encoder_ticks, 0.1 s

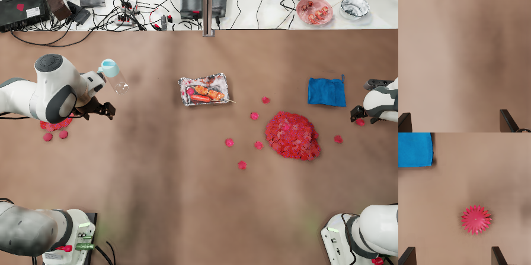R joints -15 12 -2 -143 -1 155 -11, 450 -654 63, -1 -1 -100, -10 -99 1, 76. L joints -14 -13 -2 -151 0 138 -17, 400 416 181, 0 0 -100, 1 -100 0, 87. Camera -2 4 1070, 36 3 -93, 2 -100 -2
1881,2179,2031,416,2037,3810,1925,76,1883,1897,2023,329,2048,3617,1857,87

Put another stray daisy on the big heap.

1847,2277,2034,475,2056,3852,1870,76,1883,1897,2023,329,2048,3617,1857,88
